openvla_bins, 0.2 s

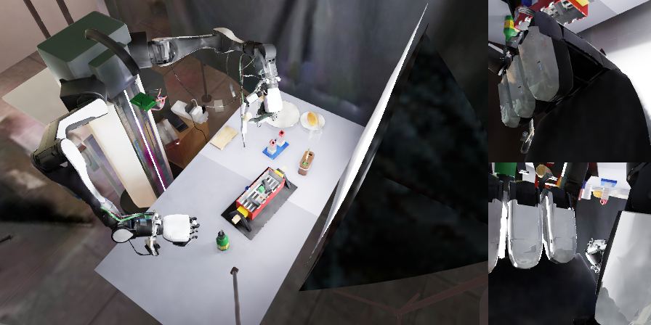R -220 246 1139, 9 -4 100, -100 3 9, 39, tips 32 102 73, 35 37 78, 22 74 4, 40 70 -7, 51 71 -24. L 15 -178 1197, -80 58 -14, 57 81 8, 24, tips 35 -94 82, 36 -42 83, 20 -70 21, 33 -71 6, 48 -69 -7. Camera 1161, 0 -56 -83

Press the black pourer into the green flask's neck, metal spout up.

117 122 136 119 120 118 119 128 128 128 128 128 128 128 128 128 128 128 128 128 128 128 138 115 143 127 135 120 0 128 128 128 128 128 128 128 128 128 128 128 128 128 128 128
